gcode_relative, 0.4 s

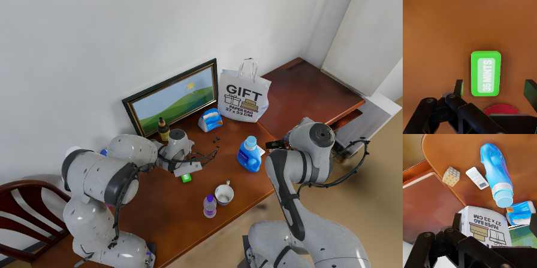R 345 -358 396, 46 0 -89, -2 100 -2, 89. L 404 71 77, -3 0 -100, -27 96 1, 81. Camera -151 -28 1222, 57 0 -82, -4 -100 -3

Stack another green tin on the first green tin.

T2 G91 G1 X0.0 Y0.0 Z0.0 A0.1 B-0.2 C0.2 S79.7
